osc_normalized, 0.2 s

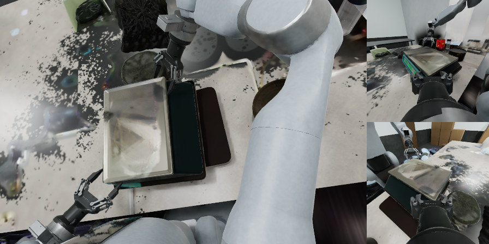R 502 -42 189, -36 62 -70, 87 50 -1, 80. L 234 162 183, 68 -60 -42, -66 -75 0, 82. Camera 105 -226 867, 34 18 -92, -16 -96 -24

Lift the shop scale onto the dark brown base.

[0.021, -0.100, -0.014, -0.001, -0.006, 0.023, -0.36, -0.003, -0.119, -0.005, -0.004, 0.000, 0.032, -0.40]
